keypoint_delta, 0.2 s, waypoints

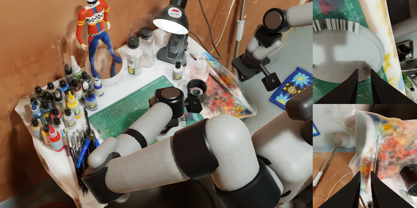R 269 1025 835, -8 99 11, -81 0 -58, 15. L 18 1067 674, 0 100 0, 23 0 -97, 19. Camera 1105, 0 81 58, 100 0 0

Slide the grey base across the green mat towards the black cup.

R500500500496500497503500503 L503506499497500508500499500
